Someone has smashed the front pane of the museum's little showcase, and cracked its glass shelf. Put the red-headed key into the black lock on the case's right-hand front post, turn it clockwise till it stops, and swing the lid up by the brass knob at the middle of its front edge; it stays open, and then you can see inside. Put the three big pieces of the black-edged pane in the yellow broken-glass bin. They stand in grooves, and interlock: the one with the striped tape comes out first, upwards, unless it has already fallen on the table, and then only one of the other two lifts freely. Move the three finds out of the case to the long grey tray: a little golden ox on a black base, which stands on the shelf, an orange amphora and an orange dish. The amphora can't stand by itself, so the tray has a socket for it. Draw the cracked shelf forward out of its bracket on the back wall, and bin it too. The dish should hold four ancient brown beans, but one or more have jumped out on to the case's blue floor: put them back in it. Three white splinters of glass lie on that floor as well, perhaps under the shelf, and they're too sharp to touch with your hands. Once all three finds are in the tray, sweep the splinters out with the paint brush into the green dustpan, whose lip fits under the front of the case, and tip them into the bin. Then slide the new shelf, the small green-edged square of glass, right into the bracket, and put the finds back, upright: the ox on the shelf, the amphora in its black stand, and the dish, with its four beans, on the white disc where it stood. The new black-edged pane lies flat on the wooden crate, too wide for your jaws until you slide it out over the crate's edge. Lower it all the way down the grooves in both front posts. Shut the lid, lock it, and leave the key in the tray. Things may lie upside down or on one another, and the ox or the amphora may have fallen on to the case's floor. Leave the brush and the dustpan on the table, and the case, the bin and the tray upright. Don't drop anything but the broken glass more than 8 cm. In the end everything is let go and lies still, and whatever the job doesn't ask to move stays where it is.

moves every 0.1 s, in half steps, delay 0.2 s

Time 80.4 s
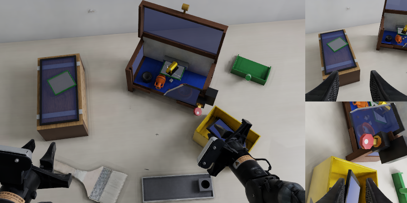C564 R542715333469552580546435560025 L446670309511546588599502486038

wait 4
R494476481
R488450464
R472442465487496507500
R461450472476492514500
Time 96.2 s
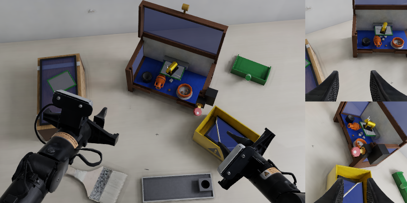C564 R544696321457546577562453563027 L471680335527555579594504466038

R494462499492502519500 L545510549500510500500
R498460500490504521500 L551514554500510500500
R500450502489506525500 L560520563498514502500
R498462500492506521500 L545514547500510500500
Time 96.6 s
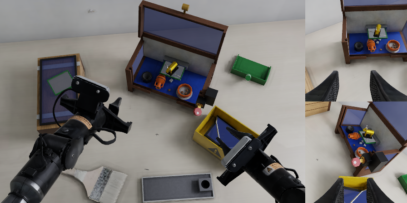C564 R543690321452544576568464564027 L479683343531557576592504460038

R506464499490510519500 L545516547498510500500
R516462500486514519500 L549520550496512500500
R522456500484518518500 L558524559496514502500
R518466500489514513500 L544520541498512502500
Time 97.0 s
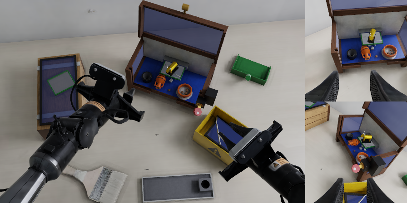C564 R543684321450543575574476563027 L487687352535558574589503455038

R526472501491518511500 L546524541496510502500
R534472502491520511500 L549526548496512502500
R542466504491524513500 L558530557496514502500
R530472503493518509500 L544524539496512502500
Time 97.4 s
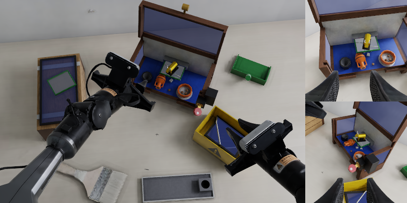C564 R547679322454546576581487557027 L494691360539560570586503449038

R532474501493518507500 L544524537496510502495
R538474500493522507500 L550526544496512502495
R544470501495524510500 L555528550496512502500
R536474502497520508500 L542526539496512502500
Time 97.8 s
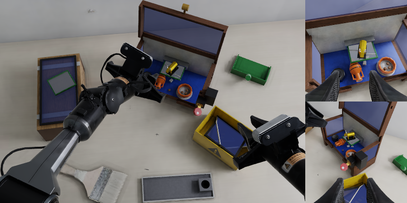C564 R553676322461548579588494547027 L502696368543561566583503444035

R520482500500510504500 L535522530496510502500
R508490501 L531518527498508502500
R502492500 L529514525498508502500
R500492500 L526512521498508502500
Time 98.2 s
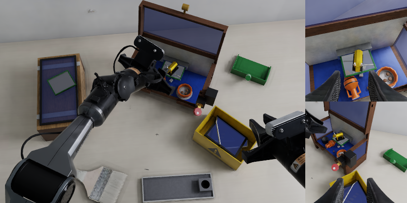C564 R558673323468549581593499538027 L508701374546563563580502440034

R498492500 L520510516498506500500
R498492500 L517508514
R498492500 L515508512
R498494500 L515506510498504500500
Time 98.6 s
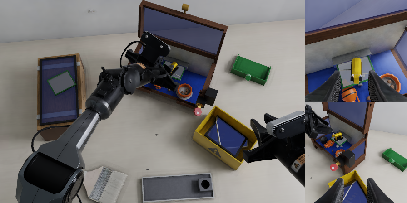C564 R558673323468549581593498537027 L512703378547564561578502437034

R498496500 L515506510
L515504510
L511502507
L508500503
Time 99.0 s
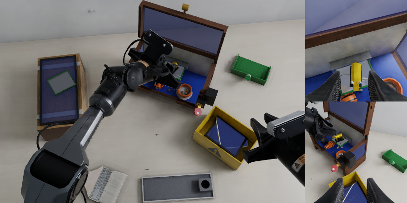C564 R558672323468548581593498538027 L514705380548564560577502436034

L504500498
hold
hold
hold
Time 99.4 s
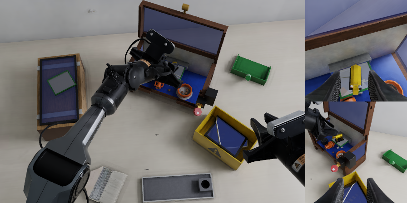C564 R558672323468548581593498538027 L515705381548564559577502436034

hold
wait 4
L505510507500502500500
L511522511
L511530513
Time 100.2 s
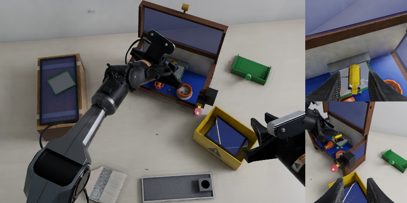C564 R558672323468548581593498538027 L515705381549564559576501435034

L511532511
L509522507
L507514507
L507510509
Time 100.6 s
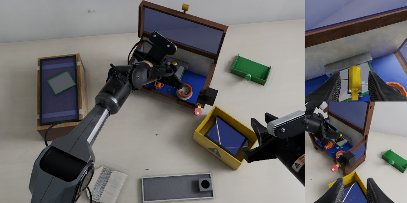C564 R558672323468548581593498538027 L516710382549565558576501435034

L507510509
L507512509
L507512509
L505506509
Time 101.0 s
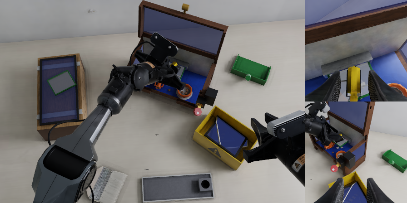C564 R558672323468548581593498538027 L517713383549566558576501435034

L503500508
L501498506
L501496506
L502496504
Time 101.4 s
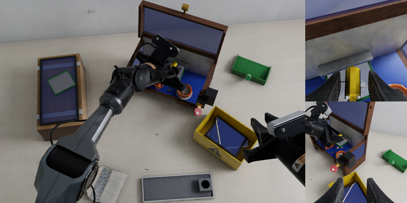C564 R558672323468548581593498538027 L518714383549566557576501435034

L502496504
L502496504
hold
hold
hold
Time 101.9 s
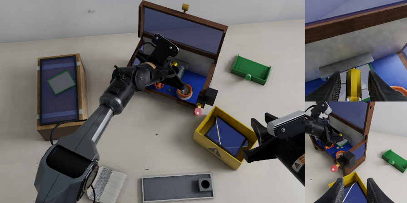C564 R558672323468548581593498538027 L518714384549565558576501435034

L500500500500502500495
L500500500500502500495
L498500500500502500490
L498502500500500500490
L498502500500500500490
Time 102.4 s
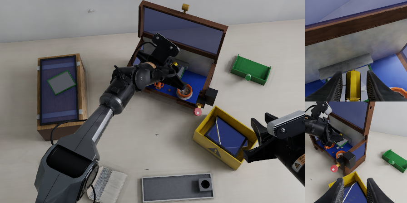C564 R558672323468548581593498538027 L518714384550564558576501434028

L498502500498500500490
L498502500500500500491
L498502498500500500493
L500502498500500500495
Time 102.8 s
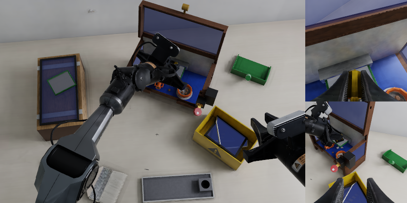C564 R558672323468548581593498538027 L519713384550564558575501434015

L498502498498500500495
L498502498498500502505
hold
hold
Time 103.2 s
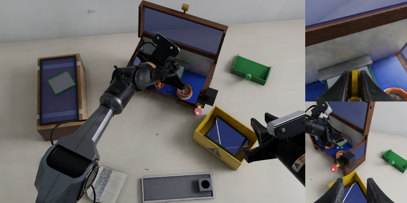C564 R558672323468548581593498538027 L519713384550564558575501434015

hold
L498474498
L498448498
L511426475500500498500
L525408454502500496500
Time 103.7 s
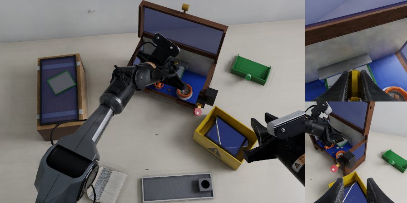C564 R558672323468548581593498538027 L519713384550566557575501434015

L533416437503502494500
L540438424501504494500
L539460422501504494500
L530472423501502494500
